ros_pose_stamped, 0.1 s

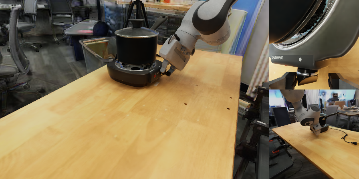R 548 -24 46, 21 52 -83, -2 -84 -54, 45. Camera 267 598 323, 50 -72 -47, -82 -57 1
pose: {position: {x: 0.5481, y: -0.0240, z: 0.0463}, orientation: {x: -0.955, y: 0.040, z: -0.101, w: 0.277}}
gripper: {position: 0.0446}

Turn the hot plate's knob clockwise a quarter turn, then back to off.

pose: {position: {x: 0.5507, y: -0.0191, z: 0.0496}, orientation: {x: -0.941, y: 0.044, z: -0.099, w: 0.322}}
gripper: {position: 0.0439}
